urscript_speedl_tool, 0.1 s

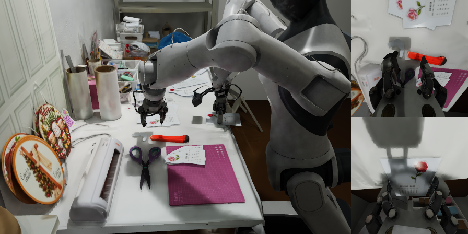R 194 625 1113, 1 100 -1, 10 0 99, 103. L -87 554 957, -9 94 34, 99 5 14, 55. Camera 631, 0 49 87, 100 0 0

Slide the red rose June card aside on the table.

speedl(in_tool([0.000, 0.000, 0.000, -0.01, 0.02, -0.01]), a=5) # right
rq_move(38) # right
speedl(in_tool([0.004, 0.052, -0.004, -0.02, 0.27, 0.71]), a=5) # left
rq_move(153) # left
